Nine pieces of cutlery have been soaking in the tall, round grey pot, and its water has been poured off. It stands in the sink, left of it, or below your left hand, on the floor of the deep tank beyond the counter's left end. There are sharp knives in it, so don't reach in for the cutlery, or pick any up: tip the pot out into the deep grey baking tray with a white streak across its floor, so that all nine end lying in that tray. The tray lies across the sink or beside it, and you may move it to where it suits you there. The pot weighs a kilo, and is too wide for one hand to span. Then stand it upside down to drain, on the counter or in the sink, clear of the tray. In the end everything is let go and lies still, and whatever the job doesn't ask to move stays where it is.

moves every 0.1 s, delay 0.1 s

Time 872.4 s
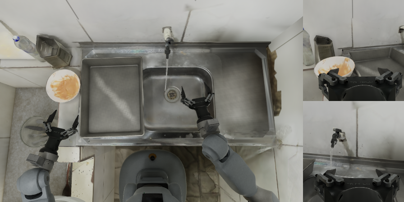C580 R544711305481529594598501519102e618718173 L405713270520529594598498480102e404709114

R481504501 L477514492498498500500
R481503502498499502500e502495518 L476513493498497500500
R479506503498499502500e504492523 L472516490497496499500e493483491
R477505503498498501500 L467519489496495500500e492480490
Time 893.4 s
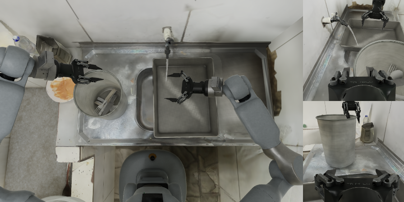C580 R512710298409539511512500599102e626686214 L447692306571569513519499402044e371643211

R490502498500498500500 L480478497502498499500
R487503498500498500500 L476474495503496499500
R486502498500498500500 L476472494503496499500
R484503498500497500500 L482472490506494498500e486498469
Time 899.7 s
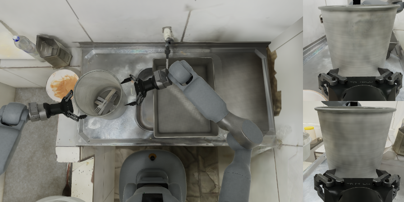C580 R463721291411540476474500597103e589690243 L429721281588539526528499404102e360653181

R493497493500498501494 L509496499501501499494
R493497494500499501492 L508496500500501499492
R495497494500499501494 L506495499500501499493
R495497495500499501494 L506495499500501499494
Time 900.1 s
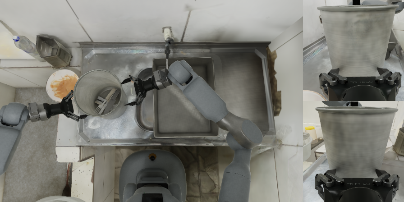C580 R462721290411540476474500597100e589690243 L429721280588539526528499404099e360653180

R495497495500499501504 L506496500501501499494
R495497495 L506496500501501499504
R495497495 L506495500
R495497495 L506495500
R494484493500500502500 L509483501501503499500
R493471491501501502500 L511470502502505499500
R496460491503502502500 L514460504504506500500
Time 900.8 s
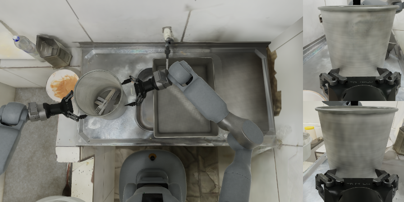C580 R463719289412541477476501597099e591690243 L429718280589540523526498404098e360653180

R499454492504503502500 L517457504505506500500
R497467491503500503500 L516470502504505499500
R494481492502498503500 L513484500502503499500
R492489491500498503500 L511492499
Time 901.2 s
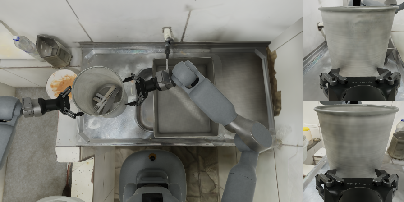C580 R465710290411542483480498598099e595687242 L431709282589541522523502403098e360653181

R492489491500498503500 L511491499501503498500
R492489492500498503500 L511491499502502498500
R491489492500497503500 L510491499502502498500
R491489492500497503500 L510491499502502498500
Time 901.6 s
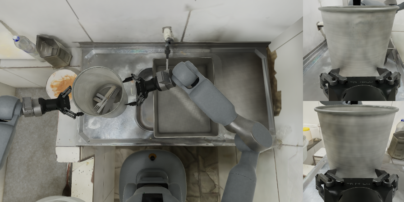C580 R465710289411542482480498598099e595687242 L431710282589541521523502403098e360652181

R491489492501498503500 L510491499501502499500
R491489492501498503500 L510491499
R491489492501498503500 L511490499502502498500
R492489492500498503500 L511490499502502498500
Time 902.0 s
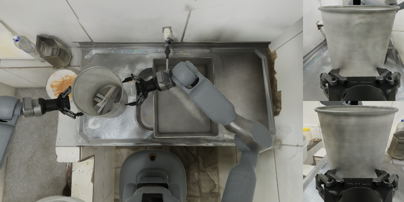C580 R465710289411542482480498598099e596687241 L431710281589541521523501403098e360652181

R492489492500498503500 L511490499502502498500
R499477491503500502500 L518478500504504499500
R506464490506502502500 L524466501506506500500
R521453489511504503500 L539454502512508501500
R533451487515505503500 L550453501515509502500
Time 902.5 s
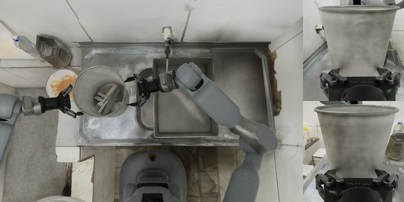C580 R469704289410543489484493598099e601685239 L435704282588542520519507402098e360652181

R534461486515503502500 L551462498515509502500
R528471487514502501500 L546472497514507501500
R525477487513501502500 L544478495513506500500
R514482489509500502500 L533481495508505499500
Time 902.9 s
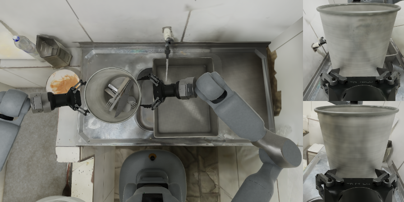C580 R484693288410543504492474596099e616681228 L450694284588543521511525404097e361650183

R515484490509500502500 L534482496509505500500
R521484491512501502500 L540481497512506500500
R528481491513502501500 L547478496514507499500
R528483490513502501500 L547479496514506499500
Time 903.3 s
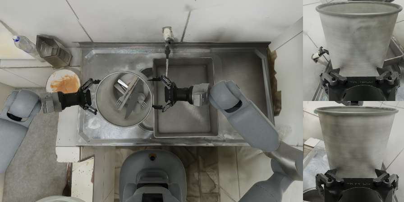C580 R497689287410542515497459591099e627678216 L462690285588541524506540409097e361648186

R528485491513502501500 L547481496514506499500
R526486492513502501500 L546483496513506499500
R526486492513501500500 L546483496513506499500
R526487493514502500500 L547484496514507498500
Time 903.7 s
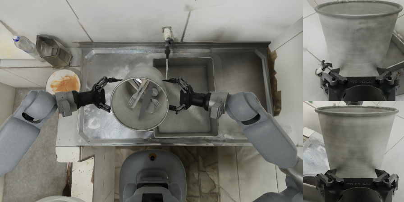C580 R512685287412539528501444583099e635674202 L477687288588539527501556417097e363646192

R525488493513502500500 L545485495514507498500
R525490492513501500500 L545486495513507498500
R525490494514502500500 L547486495513507498500
R524491494513502500500 L545487495513506498500
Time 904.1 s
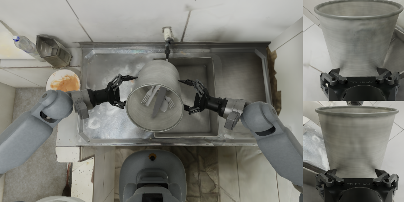C580 R526684288415534540504429571099e641668187 L491685291589534529496570429097e366643200

R523491495513501500500 L544488495513506497500
R524492498514502500500 L545489497514507497500
R521493498512502500500 L543490497512507497500
R520495500512502500500 L542493498512507497500
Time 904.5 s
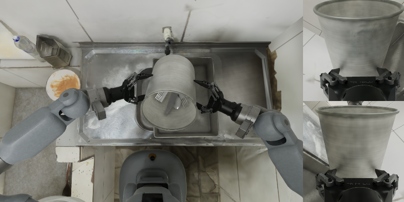C580 R537683290418529549506419558099e643662176 L503684294591529531494581441097e371642209

R520496503514501500500 L543494501514507496500
R517497503512501500500 L539495500512507497500e521496528
R515499506512501500500 L538497502512507497500e523498528
R516500509514501499500 L539499505513507496500
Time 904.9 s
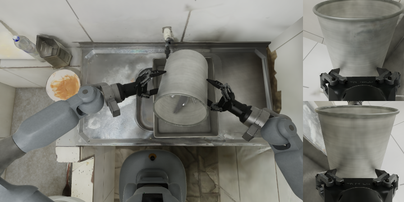C580 R550684294422521559506409540099e644656168 L516685301593521532494591459097e379642222

R514501509512501500500 L537501504511506496500
R511502511512500500500 L534501506512506496500
R511503515514500500500 L534502510513506496500
R509504516513500500500 L532505510512506496500
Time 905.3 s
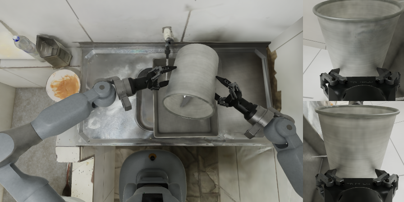C580 R559688300425514565503403526099e644657169 L525689308594513531495596474097e387646231

R508505516514500500500 L531507511513506495500
R508506518516499500500 L531508512515506495500
R504504513512498501500 L526506507511505496500
R501503511512497500500 L523506504511505495500e529506518
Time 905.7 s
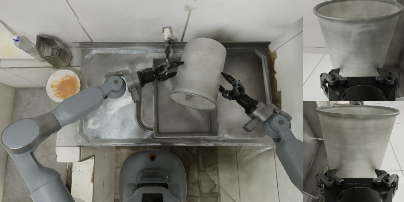C580 R568696309427504568499400505099e643663175 L534696318596503529498600494097e399654241

R500503512517497499500 L523507505515505494500e534508519
R497507509517496499500 L518510501516504495500
R493506505515494500500e493529517 L514509497515503496500
R491500501515494499500e493526515 L511505492514504496500
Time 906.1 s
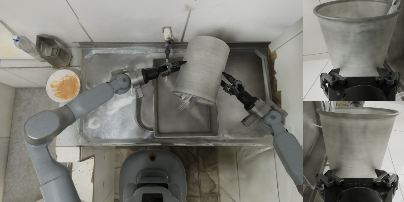C580 R570701313424494565494402483099e642671181 L537701323596492527504598517097e409658247

R492496499515494499500 L511501489514504496500e523501509
R491491496515494499500 L510497485514505496500e522494509
R491488494516494499500 L509495482515506498500
R489484490516494498500 L507491479515506498500
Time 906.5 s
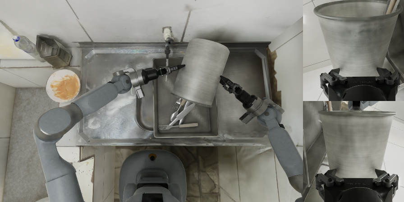C580 R570703312419486557490408463099e640677185 L536702322596484521507592538097e414660249

R489482488515494498500 L506490477514506498500
R488478487515494497500 L506488476515506498500e511488504
R487476487516494497500 L504485477515506499500e512483505
R488472487517493497500 L504481479516507500500
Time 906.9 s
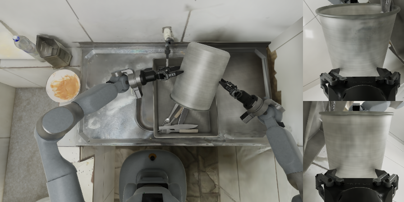C580 R568700308415482550487416447099e639679186 L535699317597479514510584554097e416658250

R487471488517493496500 L503480480517507501500
R487467490518494495500 L502478482518507501500
R486464491519493495500 L501475484518507502500
R483463492518493494500 L498474486518507503500
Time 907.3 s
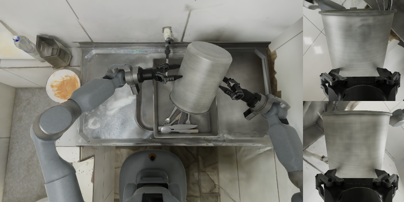C580 R566691304410481538483434427099e639678188 L533690312598481500513566574097e416651250

R480462493518493494500 L496472488519506503500
R475462493518492494500 L491470490519505503500
R471463492518491493500 L487470490518504504500
R466462493518491492500 L482469490518503504500
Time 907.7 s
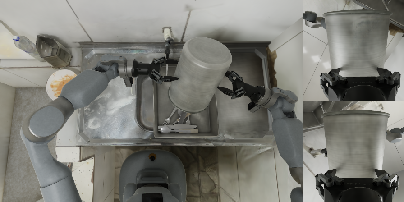C580 R560681304405486527482455413099e638678193 L526679310599489491513544589097e412642247

R464461494518491492500 L479470490518502504500
R460466493515491493500 L475476489515501505500e475479483
R459472492513491494500 L474480489513500505500e473483481
R462477492511492495500 L478482490510500503500
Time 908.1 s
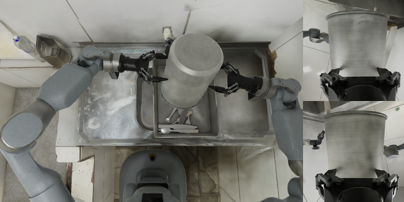C580 R549672304402493518485473405099e636677199 L516672308599499489511526596097e405633241

R461482491509492496500 L478486490509499502500
R458487489508492495500 L474492488508499503500
R455490488508492495500 L471494487507499504500
R467491489506494498500 L484492490505500502500
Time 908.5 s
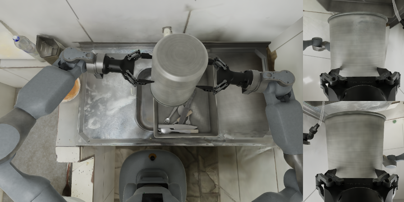C580 R535668303400501509490486401099e633678207 L501669305599507493506514599097e395627232

R468494489504494498500 L484495490504499501500
R462498487504493497500 L477499487504498502500e478499479
R455498487505492497500 L471498487504498502500e474499475
R468497488504494498500 L484495490503499501500
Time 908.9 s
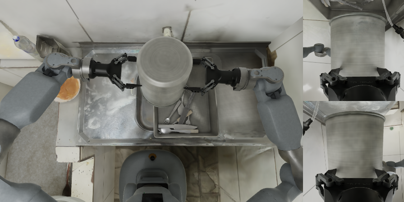C580 R523668301400506504495492400099e630678212 L489670302599512498501509600097e387626224

R469498488503494498500 L485496490503499501500
R463501487503494497500 L478500489503498501500
R456502487504493497500 L472502488504498502500
R468500488503494499500 L484498490503499501500
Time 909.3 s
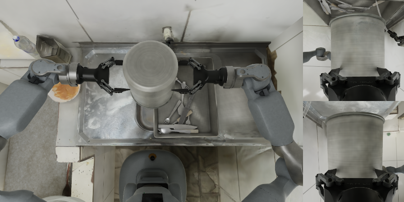C580 R512671299401511500499495400099e626679218 L478672299599516502497505600097e380626216

R469500488502494499500 L485497490502499501500
R463503487503494498500 L479501489502498501500
R457505487503493497500 L473503488503498502500
R469501488502494499500 L485500491
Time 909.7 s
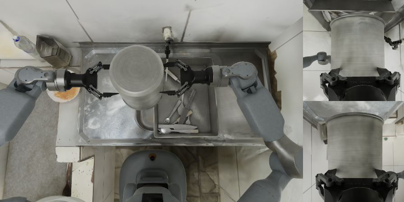C580 R502673298401514496503498400099e622679222 L468675296598519506493503600097e375627208

R470501488502495499500 L486499491502499500500
R464505487502494498500 L479503489502498501500e486510478
R458507486502493498500 L473506487502498502500
R471503488501494499500 L486500491
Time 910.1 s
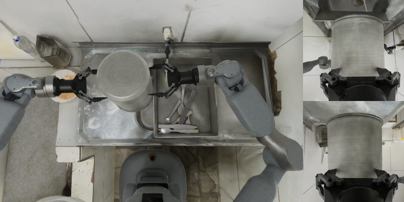C580 R489678296402519491509500400099e616680229 L455680292597523511488501599097e369630199

R472504489501495499500 L487500492501499500500
R465508488501494499500 L480504490501498501500
R460512487501493499500 L475509488501497501500
R472506489501495499500 L487503492
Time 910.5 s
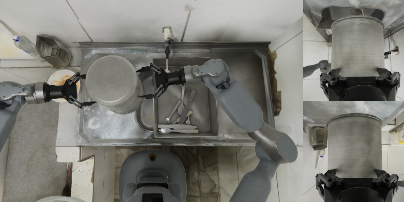C580 R478683294403522487513500401099e610681234 L445685289595526516484501599097e365635192

R474507489501495499500 L489504492501499500500
R469512488501494499500 L484509490501498501500
R464518487501493498500 L480515488500497501500
R475510489501494499500 L490507492
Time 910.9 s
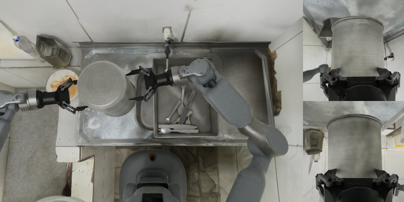C580 R471689293405526483517500402099e604682238 L437690286594529519480501598097e362640185

R479511489501494500500 L494508492501498500500
R476517487501493499500 L491515489501497502500e493524477
R474523485500493498500 L490520487500497501500
R481514488501495499500 L496510492
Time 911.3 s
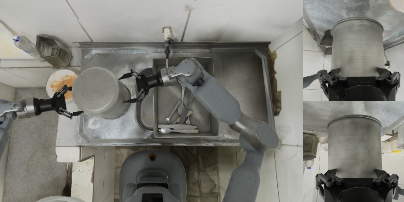C580 R462699291407530477524500403099e597683242 L429701282591533524474501596097e360649176

R485511489501495500500 L500506494502499499500
R486511489501495500500 L501506494502499500500e498525483
R487511489500496500500 L503507493501499500500
R489506490500496501500 L504501495
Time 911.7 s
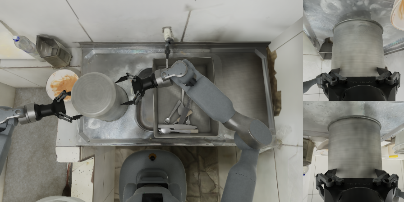C580 R459705289409533474527500404099e593684244 L427707280590535527470501596097e359657171

R490504491500496501500 L505499496502500499500
R490503491500497501500 L505499497e501515492
R491502490500497501500 L506498497e501514493
R491501491501497501500 L506496498502500499500
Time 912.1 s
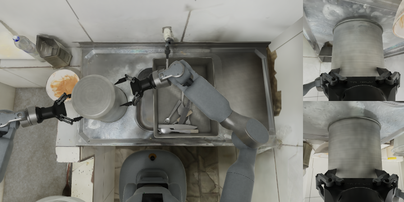C580 R458708289410534473529500404099e591685245 L426711279589536529469501595097e359661168

R491501491501497501500 L505497497
R491501491500497501500 L506496497e500499497
R492499491500497501500 L507494498e499493500
R492497492500497502500 L507492499
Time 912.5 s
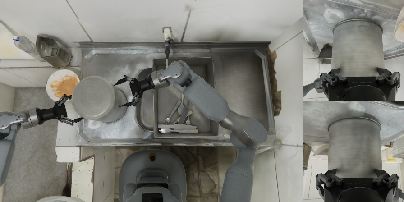C580 R457711289410535472530500404099e590685245 L425713278588536530468501595097e360665166

R493495492500498502500 L507490499
R493495491 L507491499
R493494491 L507491498
R493494491 L507491499
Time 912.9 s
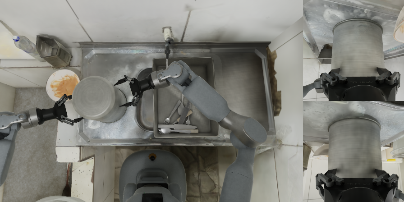C580 R457711289410535472530500405099e590685245 L425713278588536530468501595097e360664166

R493494491 L508491499
R493494491 L508491499
R493494491 L507491499
R493494491 L507491498
R493497491500498504500 L508491499501501501500
R493500491499498506500 L508491499501501503500
R500497496499498505514 L501488499501501501514
R506492500499497503500 L494487499502502499505
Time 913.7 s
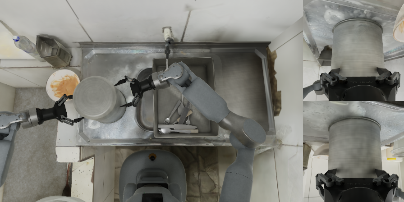C580 R457712288409531472530500405099e590687244 L425712278587540529468501595097e360666165

R517486507 L480485498
R527484516 L470485497
R523488515 L476488499
R523484508501506500500 L480483493500494500500
